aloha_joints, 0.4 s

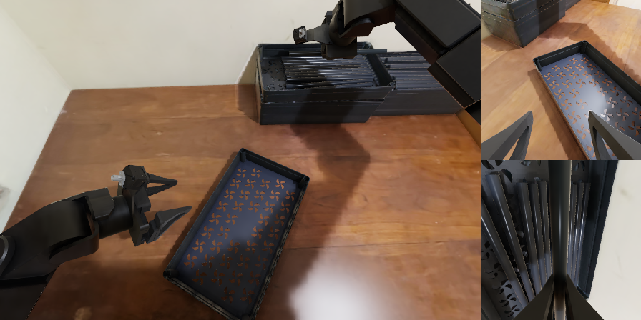R joints -64 26 53 -63 -12 58 56, 739 -202 190, 52 -3 -86, 86 3 52, 10. L joints -19 -35 -2 125 40 -37 -42, 363 145 148, 46 -73 -50, -85 -53 0, 60. Torso joints 60. Base. Camera 221 28 537, 49 0 -87, -1 -100 0
[-0.334, -0.613, -0.031, 2.178, 0.690, -0.642, -0.725, 0.60, -1.121, 0.452, 0.924, -1.106, -0.210, 1.021, 0.980, 0.10, 0.060, 0.000, 0.000, 0.000]

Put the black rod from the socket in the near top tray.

[-0.334, -0.613, -0.031, 2.178, 0.690, -0.642, -0.725, 0.60, -1.090, 0.442, 0.963, -1.061, -0.126, 0.981, 0.888, 0.00, 0.060, 0.000, 0.000, 0.000]
